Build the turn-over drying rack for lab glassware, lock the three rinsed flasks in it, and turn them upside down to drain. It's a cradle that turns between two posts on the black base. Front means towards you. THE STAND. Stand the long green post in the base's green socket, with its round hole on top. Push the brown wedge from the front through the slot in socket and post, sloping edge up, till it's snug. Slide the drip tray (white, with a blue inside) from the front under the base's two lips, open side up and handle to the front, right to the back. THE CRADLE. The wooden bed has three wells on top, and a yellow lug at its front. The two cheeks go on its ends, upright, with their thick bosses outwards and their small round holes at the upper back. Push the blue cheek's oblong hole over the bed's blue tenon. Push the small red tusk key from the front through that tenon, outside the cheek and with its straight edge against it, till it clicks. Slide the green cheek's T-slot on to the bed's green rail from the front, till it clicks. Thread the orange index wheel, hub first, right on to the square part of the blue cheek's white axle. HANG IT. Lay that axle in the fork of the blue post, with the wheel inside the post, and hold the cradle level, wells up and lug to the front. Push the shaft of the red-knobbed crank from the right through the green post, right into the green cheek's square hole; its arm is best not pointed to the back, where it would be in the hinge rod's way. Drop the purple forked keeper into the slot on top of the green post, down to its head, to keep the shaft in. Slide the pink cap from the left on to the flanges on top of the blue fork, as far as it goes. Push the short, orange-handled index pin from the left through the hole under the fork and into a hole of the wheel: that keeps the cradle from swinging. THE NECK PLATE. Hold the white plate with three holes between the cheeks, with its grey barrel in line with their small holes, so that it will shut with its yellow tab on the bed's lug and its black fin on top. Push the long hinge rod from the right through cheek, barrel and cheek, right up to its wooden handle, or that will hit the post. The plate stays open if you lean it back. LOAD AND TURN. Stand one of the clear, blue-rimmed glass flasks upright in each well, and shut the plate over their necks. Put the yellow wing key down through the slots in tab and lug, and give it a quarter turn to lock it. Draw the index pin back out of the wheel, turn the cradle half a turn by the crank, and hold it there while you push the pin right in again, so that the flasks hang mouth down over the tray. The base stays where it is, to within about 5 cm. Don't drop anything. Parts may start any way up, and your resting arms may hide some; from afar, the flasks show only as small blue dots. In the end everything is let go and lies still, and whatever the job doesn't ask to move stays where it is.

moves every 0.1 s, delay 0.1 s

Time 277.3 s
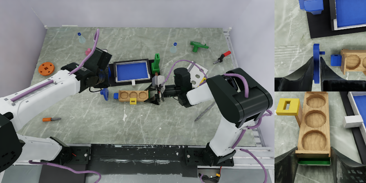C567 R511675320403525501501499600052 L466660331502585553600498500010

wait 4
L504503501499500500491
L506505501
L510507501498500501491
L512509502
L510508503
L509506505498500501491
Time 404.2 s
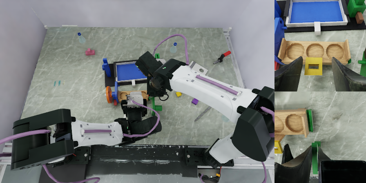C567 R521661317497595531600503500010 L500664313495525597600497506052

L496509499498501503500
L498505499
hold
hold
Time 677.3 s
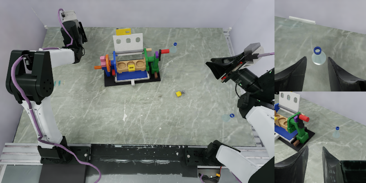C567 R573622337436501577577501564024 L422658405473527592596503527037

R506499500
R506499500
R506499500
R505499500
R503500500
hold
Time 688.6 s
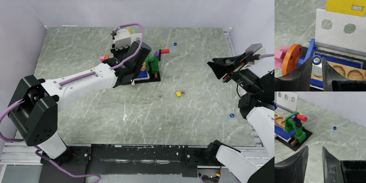C567 R574622337438501578578499562024 L482640358466535587593503536017

L506509498
L505511498
L505509498
L505506499
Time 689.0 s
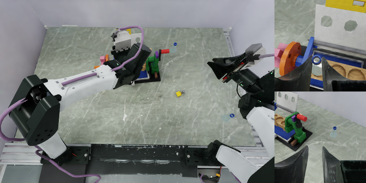C567 R574622337438501578578499562024 L483642358466535587593502536017

L505503499
L505501499
L504501499
L504502499
L504502499
L504501499
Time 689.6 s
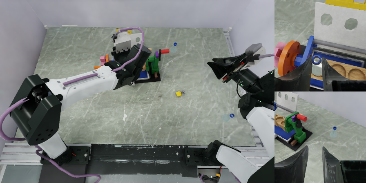C567 R574622337438501578578499562024 L483643358466535587593502536017

L504501499
L504501499
L504501499
L504501499
L504501499
L504501499
L503501499
hold
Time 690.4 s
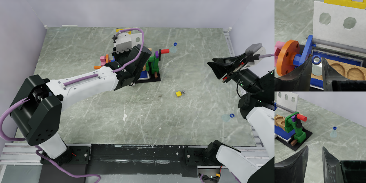C567 R574622337438501578578499562024 L484643357467534588594501535017

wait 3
L500503501500499500490
L499506501500498501490
L499505501
L499502501
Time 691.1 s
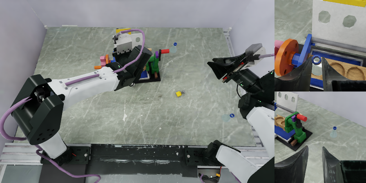C567 R574622337438501578578499562024 L484645358466534588594502535017

hold
L501497501
L500497501
L500498501
L501498501
L501498501
L501497501
L501497501
L501497501
L501497501
L501497501
L501497501
L501498501
L501497501
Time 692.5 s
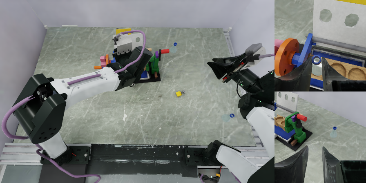C567 R574622337438501578578499562024 L483645358465534587593502536017

L501498501
L501497501
L501497501
L501498501
L501497501
L501497501
L501498501
L501497501
L501497501
L500498501
L500500500501499500490
L500501500
L500502500
L501503500
L500504500
L500503500
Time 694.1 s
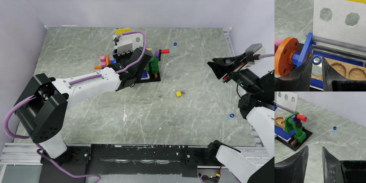C567 R574622337438501578578499562024 L484646357464534587593503537017

L500502500
hold
hold
hold
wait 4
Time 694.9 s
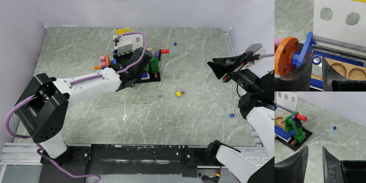C567 R574622337438501578578499562024 L483646357464533587593503537017

hold
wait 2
L500503500
L500506500
L500506500
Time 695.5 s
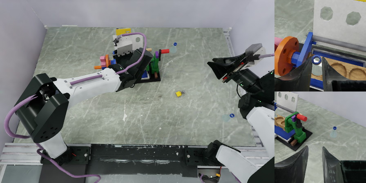C567 R574622337438501578578499562024 L483647357464533587593502538017

L500504500
L500504500
L500504500
L500504500
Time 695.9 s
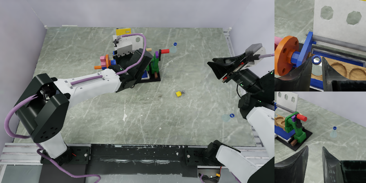C567 R574622337438501578578499562024 L483647357464532587593502538017

L500504500
L500504500
L500504500
L500504500
L500504500
R496500512497503499500 L500502500
R492501523495506498500 L500499500500500500490
R484511541490512495505 L500499500500500500516
R479517554486517493505 L500499500500500500516
R480527564483522490506 L502485502500500500515
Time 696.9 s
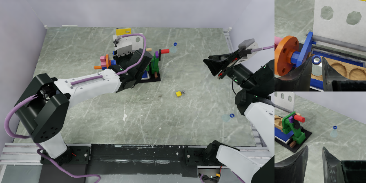C567 R570624343440506580580502560027 L483647357464532588593501538023

R483535568480527489500 L502471502
R487538571480529488505 L501459502
R488537570481529487500 L500451501
R490533566484527488505 L487454496501503501500
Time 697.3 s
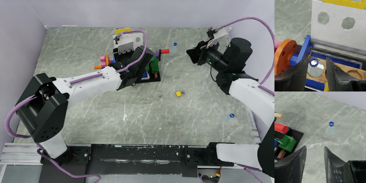C567 R560637364456528585589505545032 L485643359464532588593501538032

R491530561486525490500 L474458492501506501500
R494526551489522492500 L455456483505516501500
R496522544491518494500 L443455480510525500500
R499519533495513496500 L437457479514533500500
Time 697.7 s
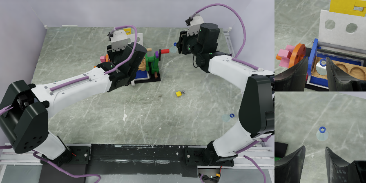C567 R555649382476545586596500526036 L477637354471533590595502531032

R501516526498509498500 L444453483518539498500
R501510515499506499500 L457456487519541498500
R498503511500504500500 L466463487519542500500
R496491509502502501500 L476470486517542502500
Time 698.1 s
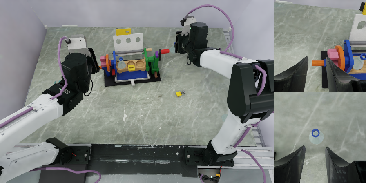C567 R557659388485552584598498518036 L452631347495524597600495506032

R495485509504502501500 L482477483515541503500
R495485508504501501500 L486483482513540503500
R495486508504501501500 L489487481512540502500
R494486507503501502500 L491488480512538502500
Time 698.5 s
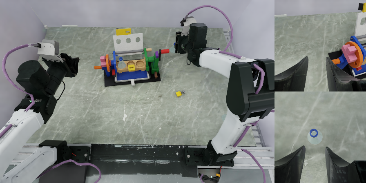C567 R557660388487553584598497517036 L437629344521515597598493480032

R494486508504501502500 L493486479512536502500
R494486507504501502500 L498485480512533502500
R494486508504501501500 L499483481512530502500
R494486508504500501500 L505481483512525503500
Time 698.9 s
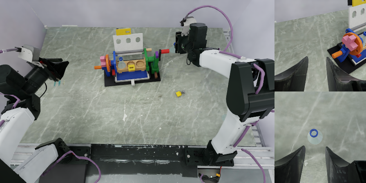C567 R557660388487553584599498517036 L429629341544508590590491457032

R494486507504500501500 L508480484512521505500
R494486507503500501500 L510480488510516505500
R494486507503500501500 L508483492508511504500
R494486507504500501500 L504488495505506503500
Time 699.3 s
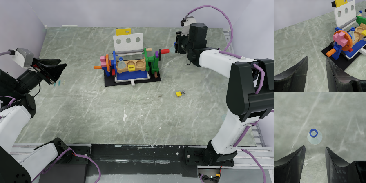C567 R557660388487553584599497517036 L429626337558502581581496442032

R494486507504500501500 L501490497504504502500
R494486507504500501500 L500491498503502502500
R494486507504500501500 L499492498502502502500
R494486507504500501500 L499493499
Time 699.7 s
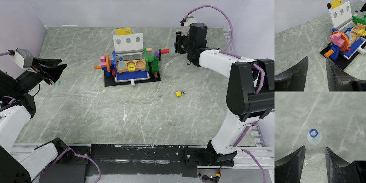C567 R557660388487553584599497517036 L430625337561501579579498439032

R494486507503500501500 L499493499
R495487507503500501500 L498493499
R497492504 L498493499
R499497501 L498493499
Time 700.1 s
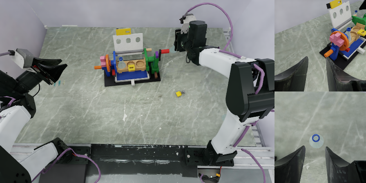C567 R556657390486550585598497517036 L430625336561501579579498439032

L498493499
L498493499
L498493500
L499493500
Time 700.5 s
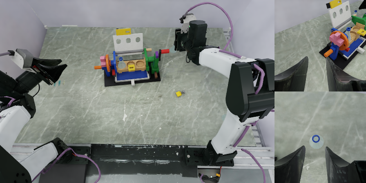C567 R556657390486550585598497517036 L430625336561501579579498439032

L499493500
L499493500
L499493500
L499493500
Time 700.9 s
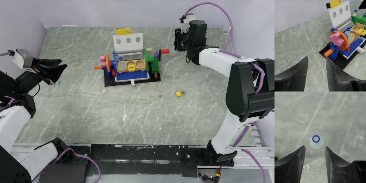C567 R556656390487550586599498517036 L430625336561501579579498439032

L498493500
L499493500
L499495500
L500497499
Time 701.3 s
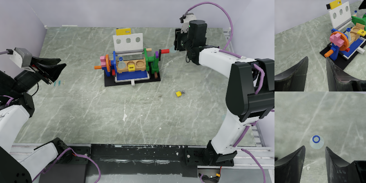C567 R556656390487550586599498517036 L430624336562501579579499438032

L500498500
L500498500
R499505504500501501500 L500497500
R499510508501503501500 L500497500
R498515511501504501500 L500497500
R498519511500504501500 L500497500
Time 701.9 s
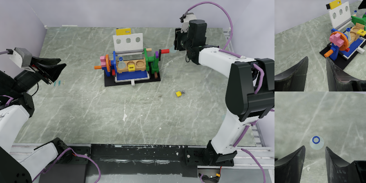C567 R556657391487550586599498516036 L430624336562501579579498438032

R498517511501503501500 L500497500
R500508510502503501500 L500497500
R500503511504502502500
R499502511504502502500
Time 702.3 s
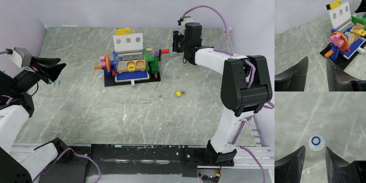C567 R555663392490553584599499513036 L430624336562501579579499438032

R499504511504502501500
R499507511503501501500
R499507511
R499504509
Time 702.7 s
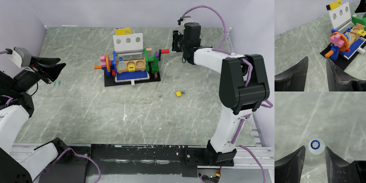C567 R555664394490552585599499512036 L430623336562501579579500438032

R499502507
R500500505
R500500505
R500500505
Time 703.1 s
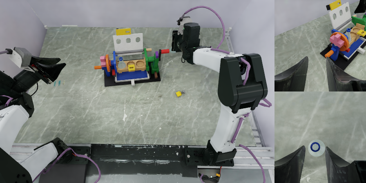C567 R555665395490551585599499512036 L430623336562501579579500438032

R500500505
R500500505
R500500505
R500501505
R500501504
R500501503
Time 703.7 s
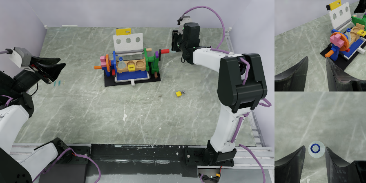C567 R555665396490550586599499512036 L430623336562501579579500438032

hold
hold
hold
hold
R500500501500500500464
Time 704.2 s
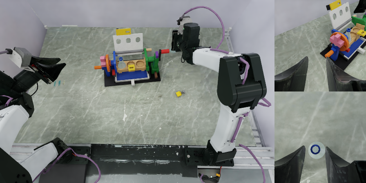C567 R555665396490550586599499512036 L430623336562501579579500438032

R500500500500500500464
R500500500500500500476
R501500500500500500484
R501500500500500500484
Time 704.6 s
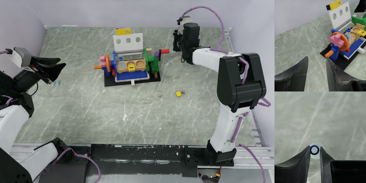C567 R555665396490549586599499512017 L430623336562501579579500438032

R501500500500500500484
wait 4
R500489497
R500477495499500500490
R500467495
R500457494
R497441493
R493428491502498500490
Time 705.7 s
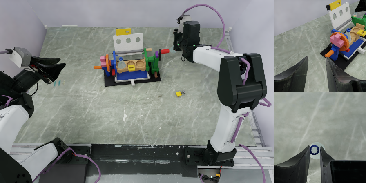C567 R555663396491552585599499512017 L430623336562501579579500438032

R486416487502496500490
R480412480501494500490
R472416472499491499490
R466424464497489498490
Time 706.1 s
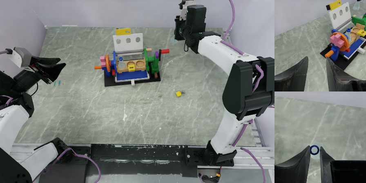C567 R551641396488549586599500514017 L430623336562501579579500438032

R460437457495487497490
R455447453494485497490
R450458449493484497490
R448463447493483497490
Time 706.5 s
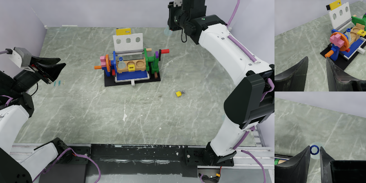C567 R537622389478549584597500525017 L430623336562501579579500438032

R446470445494482497490
R445474444495481497490
R446492444494481496490
R447508445493482496490
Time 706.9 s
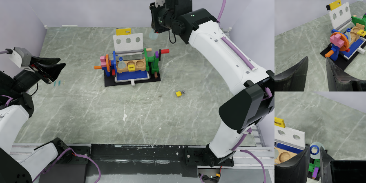C567 R517617377465554577591500541017 L430623336562501579579500438032

R451519452495484497490
R455526460496485498490
R469534471497490498490
R480532481499493499490
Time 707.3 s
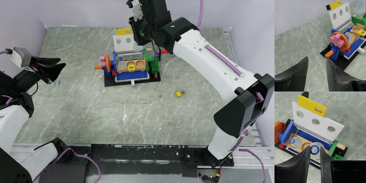C567 R499623364455559567583501555017 L430623336562501579579500438032

R489527492501497501490
R495523498
R496510503504499503490
R494501505505499504490
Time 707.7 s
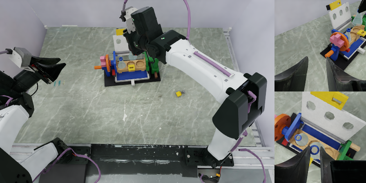C567 R495632361453560565581501558017 L430623336562501579579500438032

R495498504504499504490
R497500501502499502490
R500504498
R501507496
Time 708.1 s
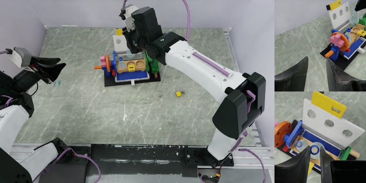C567 R493630363451555567581501558017 L430623336562501579579500438032

R501507496
R501507496
R501508496
R501507496
R502507496
R502507496
R501508496
R501508496
R501507496
R501508496
R502508496
R502507496
R502508496
R501508496
R501508496
R502508496
R502508496
R501508496
R501508496
R502508496
R502508496
R501508495
R501508495
R502508496
R502508496
R502508496
R502508495
R502508495
R502508496
R502508495
R502508495
R502508495
R502508495
R502508495
R502507496
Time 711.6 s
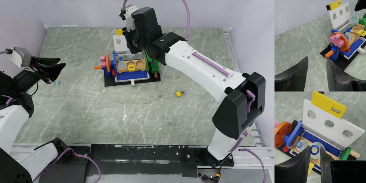C567 R493630363451555567581501558017 L430623336562501579579500438032

R501502497
R499498498
R499497499
R499497499
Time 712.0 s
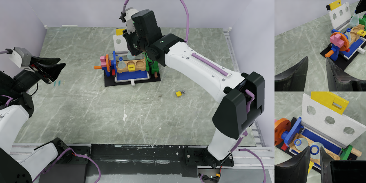C567 R494632362451556567581501559017 L430623336562501579579500438032

R500502500500501500490
R500508501
R501512500
R502515499499502500490
R501515499
R500512499
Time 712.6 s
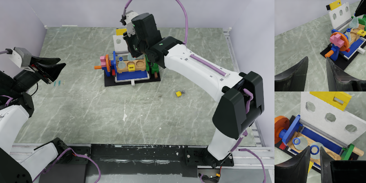C567 R494636362452557566581501558017 L430623336562501579579500438032

R500511501500502502490
R500512500
R500507501
R500506501
